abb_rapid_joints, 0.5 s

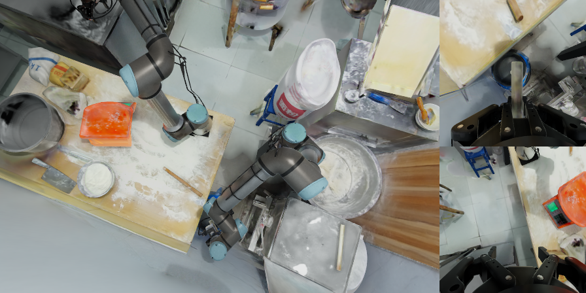R joints -44 -71 52 -70 -90 -21, -326 -801 439, 0 0 -100, 92 -39 0, 88. L joints 54 -57 84 -117 -91 -77, 628 -25 87, -1 -1 -100, -66 75 0, 24. Camera 350 -71 1379, -16 -3 -99, -20 98 0
T_ROB_R: MoveAbsJ [-43.7,-70.9,51.6,-70.5,-90.2,-20.5], vmax, fine, tool0;
T_ROB_R: g_MoveTo 87.6;
T_ROB_L: MoveAbsJ [54.4,-56.7,84.2,-117.5,-90.7,-77.3], vmax, fine, tool0;
T_ROB_L: g_MoveTo 23.7;

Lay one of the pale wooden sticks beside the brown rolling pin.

T_ROB_L: MoveAbsJ [39.6,-47.3,70.5,-113.3,-90.3,-77.5], vmax, fine, tool0;
T_ROB_L: g_MoveTo 0.2;
